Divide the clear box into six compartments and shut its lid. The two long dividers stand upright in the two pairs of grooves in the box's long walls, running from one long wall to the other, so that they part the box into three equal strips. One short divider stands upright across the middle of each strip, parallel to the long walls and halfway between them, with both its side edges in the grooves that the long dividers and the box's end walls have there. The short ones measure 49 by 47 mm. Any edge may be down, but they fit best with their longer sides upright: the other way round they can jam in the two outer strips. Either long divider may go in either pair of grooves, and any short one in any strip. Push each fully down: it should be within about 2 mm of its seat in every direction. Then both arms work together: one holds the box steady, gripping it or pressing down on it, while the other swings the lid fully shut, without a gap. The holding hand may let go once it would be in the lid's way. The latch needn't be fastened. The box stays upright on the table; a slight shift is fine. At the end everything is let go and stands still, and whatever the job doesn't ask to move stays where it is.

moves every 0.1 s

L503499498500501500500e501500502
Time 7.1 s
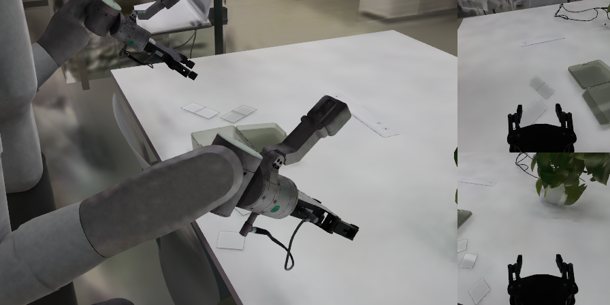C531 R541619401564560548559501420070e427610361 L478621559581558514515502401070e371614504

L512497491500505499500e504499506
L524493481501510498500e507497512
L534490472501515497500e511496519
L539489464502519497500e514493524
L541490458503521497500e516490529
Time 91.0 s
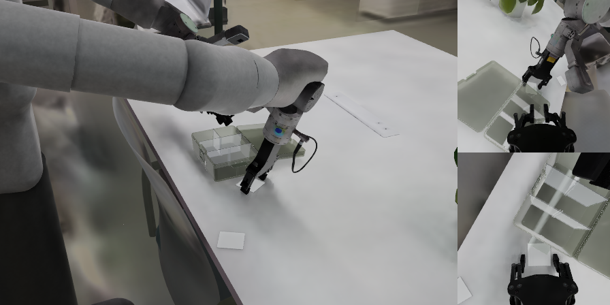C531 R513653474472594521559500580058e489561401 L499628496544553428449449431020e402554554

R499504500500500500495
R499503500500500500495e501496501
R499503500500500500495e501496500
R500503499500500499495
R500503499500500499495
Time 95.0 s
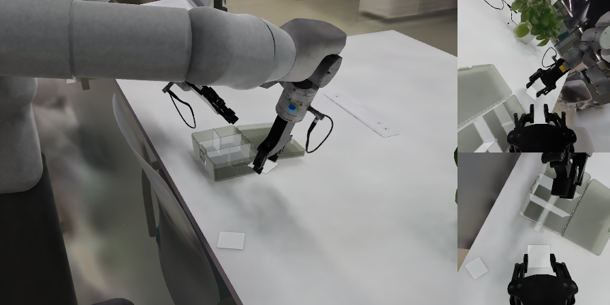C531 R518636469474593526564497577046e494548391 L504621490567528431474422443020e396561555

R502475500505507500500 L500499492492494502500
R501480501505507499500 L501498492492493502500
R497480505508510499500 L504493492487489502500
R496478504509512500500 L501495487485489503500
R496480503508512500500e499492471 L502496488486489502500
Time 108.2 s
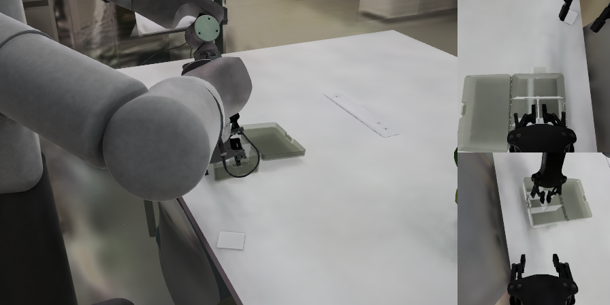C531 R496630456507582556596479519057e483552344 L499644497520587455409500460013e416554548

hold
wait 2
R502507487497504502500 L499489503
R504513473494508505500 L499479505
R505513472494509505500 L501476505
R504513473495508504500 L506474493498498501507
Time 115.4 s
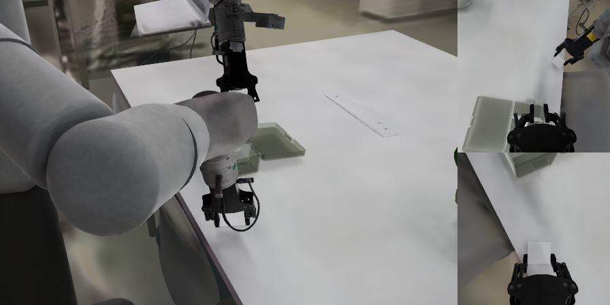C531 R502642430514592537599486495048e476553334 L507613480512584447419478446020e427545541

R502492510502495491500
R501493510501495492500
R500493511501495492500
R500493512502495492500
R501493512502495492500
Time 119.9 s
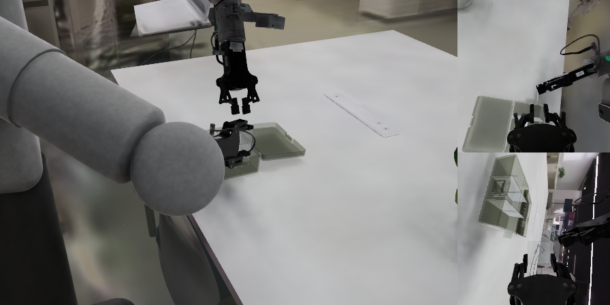C531 R509624471557526578510404524048e485564353 L507613480512584447419478446020e427545541

hold
hold
L501505495
L503510492500501500500
L503512491
L502511493501501500500
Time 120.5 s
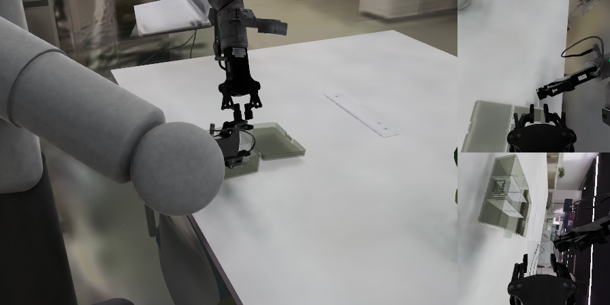C531 R509623471557526578510404524048e485564353 L509616477512584447418478447020e429546539

L501510495
L500507497
L500507498
L500507498
L500508497
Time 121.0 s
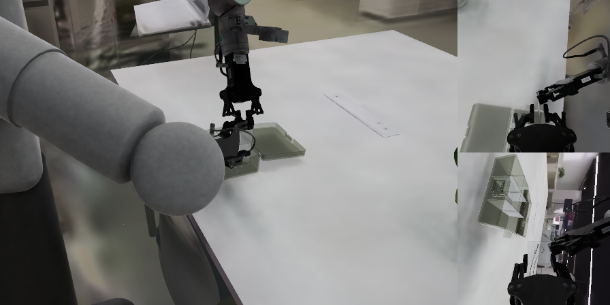C531 R509623471557526578510404524048e485564353 L509619475512584448418479447020e430547538

L500508497
L500507498
L499505499500500500480
L499503500500500500480
L499502500500500501489
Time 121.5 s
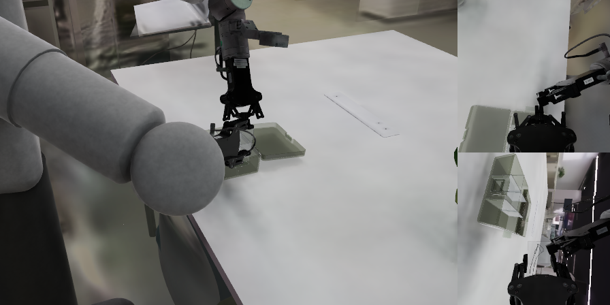C531 R509623471557525578510403524048e485564353 L510620474512584448418479447001e430548537

hold
L499502500
hold
hold
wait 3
R500500500500500500514
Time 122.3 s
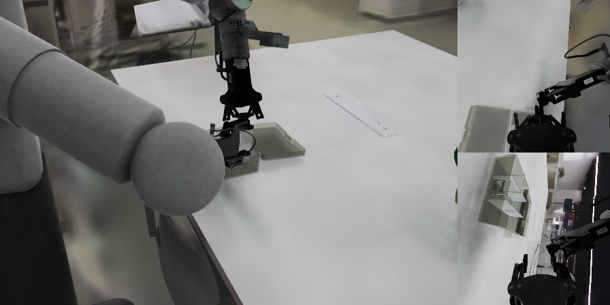C531 R509623471557526578510404524050e485564353 L509621474512584448418478447001e431548537

R500500500500500500510
R500500500500500500506
hold
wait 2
R493497490
R486493480
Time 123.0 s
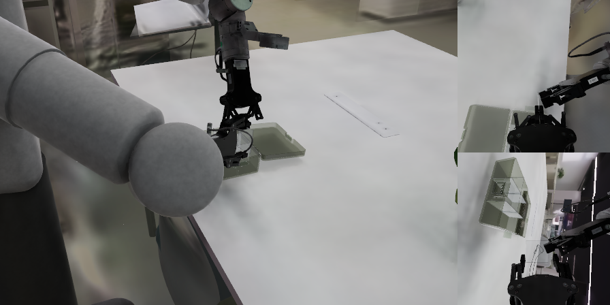C531 R507622469557525578510403524058e484563351 L509621474511585448418478447001e430548537

R499498475501500508500 L496500510505505497500
R514503476503500515500 L492502521510509494500
R524502475504501516500 L490504525511510493500
R524502477503501514500 L490505523510509494500
R519501483502501509500 L492504515507506496500
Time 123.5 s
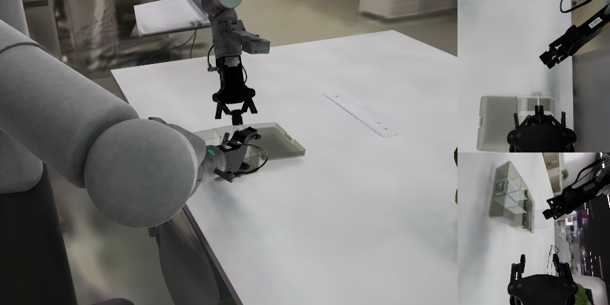C531 R511623459548534581533408519058e480557340 L506623483513591460410494457001e427544540

R515500487502501506500 L495507509504503498500
R511501490501500505500 L497510507503503499500
R510501490501500504500 L497511506503502499500
R508501492501501504500 L497510505
R508501493500501503500 L497509504501501500500
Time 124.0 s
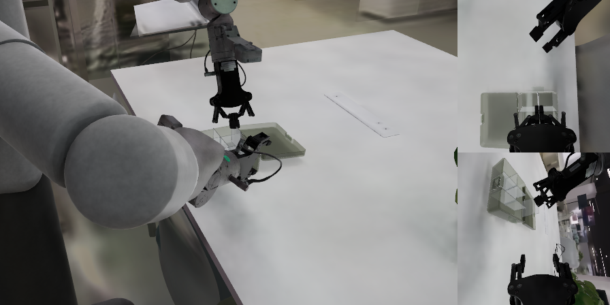C531 R515624456544536582541411517058e478555337 L504627486514592464408499461001e426544541

R506500494500500502500 L498508504501502499500
R506500494500500502500e495501494 L498507503
R506501494500501503500 L498507503501501500500
R505503494501501503500 L498507503502501500500
R504503495 L498505502
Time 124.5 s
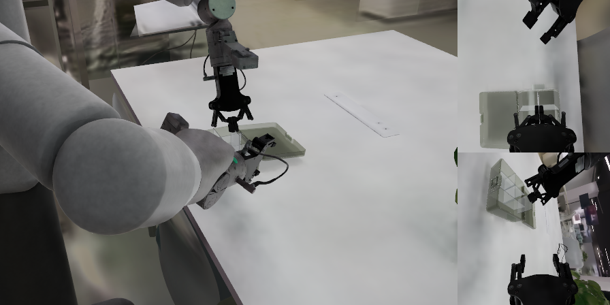C531 R517624454542537583545412516058e476555335 L504629488514593465407500463001e426545541

R503502496 L498503501
R502501497 L499502501
R501501498 L499502501
R501501498
R501501498
R501500498
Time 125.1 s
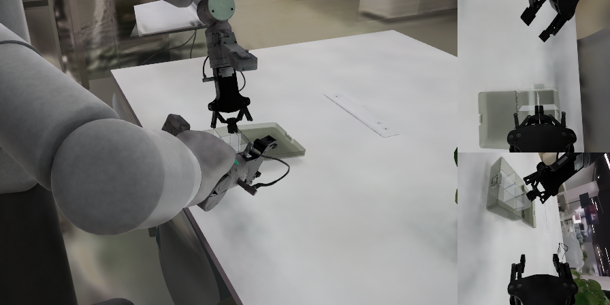C531 R517624453542537583545412516058e476555335 L504630488514593465407500463001e426545541

hold
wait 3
L500501500
L500502500
L500504500
L501504500
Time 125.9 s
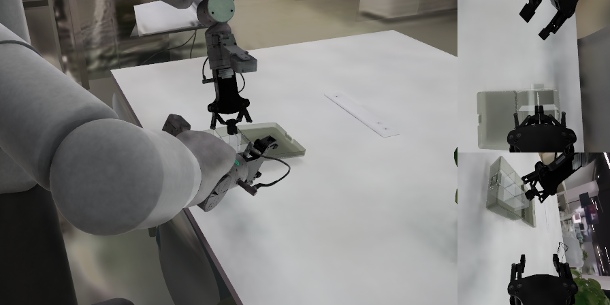C531 R517624453543537583545412516058e476554334 L503631488514593465407500463001e426546541

L501505500
L501505500
L500506500
L501503500
hold
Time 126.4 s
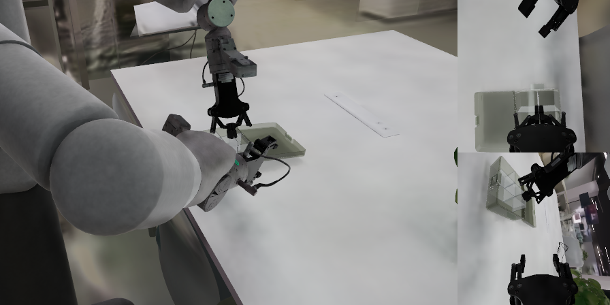C531 R517624453543537583545412516058e476554334 L503633488514593465407500463001e426547541

hold
hold
L501504500
L501508501
L500509501
L500505501
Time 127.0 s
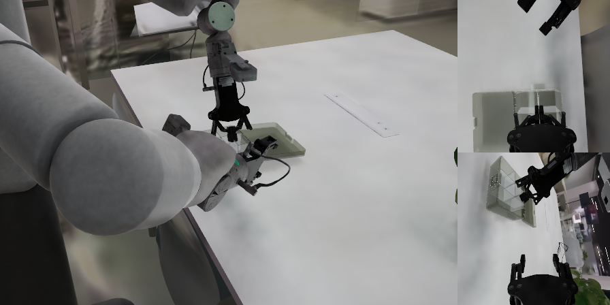C531 R517624453543537583545412516058e476554334 L503636488514593465407500463001e426548541

L500504500
L500505500
L500507500
L500507500
L500506500
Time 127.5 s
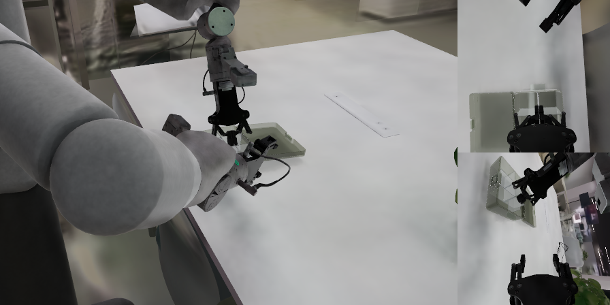C531 R517624453543537583545412516058e476554334 L503638488514593465407500463001e427549541

L500503500
hold
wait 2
L500504500
L500507500
L500508500
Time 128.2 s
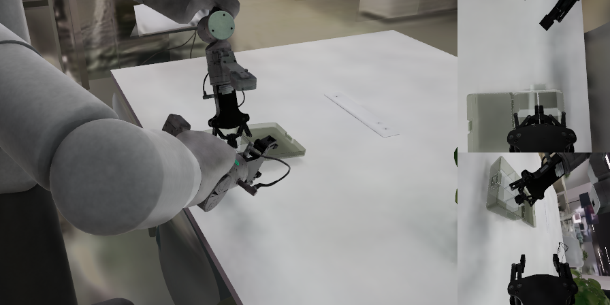C531 R517624453543537583545412516058e476554334 L503640488514593465407500463001e427550540

L500507500
L500506500
L499504500
L499504500
L500506500
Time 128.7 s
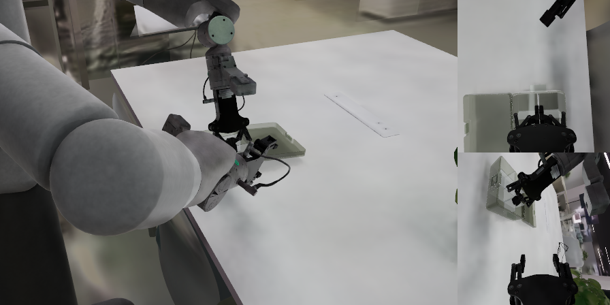C531 R517624453543537583545412516058e476554334 L503643488514593465407501463001e427551540

L500505500
hold
hold
hold
R500500500500500501495 L499501500500500500514
R500500500500500501495 L499501500500500500514
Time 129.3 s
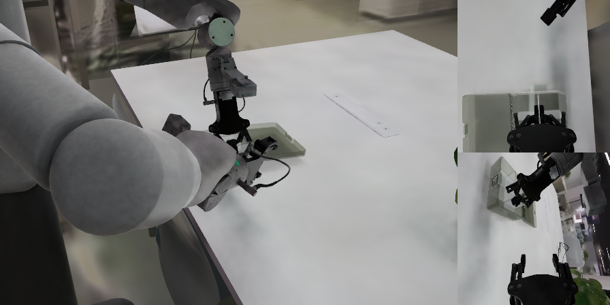C531 R517624453542537583546413516055e476554334 L503644488514593465407501463007e427552540

R501500500500500500495 L499501500500500500511
R500500501500500500495
R500500501
hold
hold
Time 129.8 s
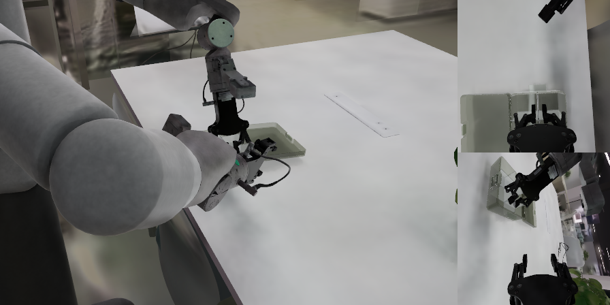C531 R517624453542537583546413516049e476554334 L503644488514593465407500463014e427552540

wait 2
L500485502
L499472504
L500467514497496500540
L499470522494492500540
L500480520496493500540
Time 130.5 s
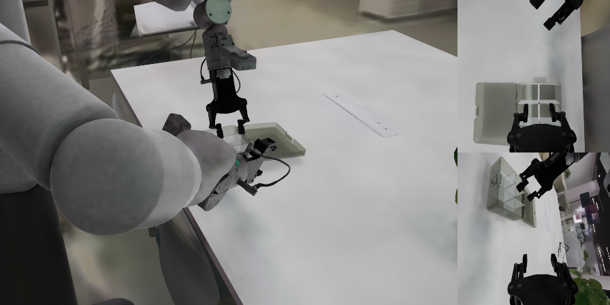C531 R517624453542537583546413516049e476554335 L503632494516591462410498457050e422547545

L502488517494490501525
L504492517490486502514
R498504505497499507500 L506495525489484502505
R496508510494499514500 L506497524489484502500
R496504515495499515500 L506498523489483502500
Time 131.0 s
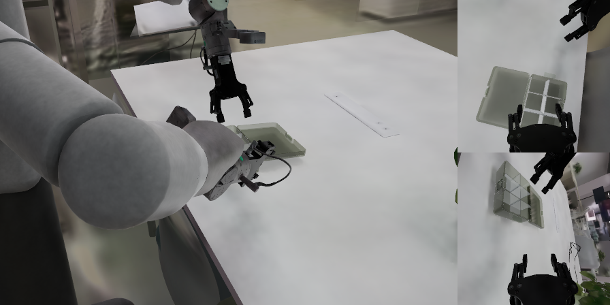C531 R516627455536548580558421521049e478554336 L505628503524584452423487438069e415550549

R496504515495499515500 L505499523489483502500
R496506514494498516500 L505499522489484502500
R497506515494498516500 L506500522489484502500
R498505515494499515500 L507502521489483502500
R497506515494499515500 L506504521489483502500
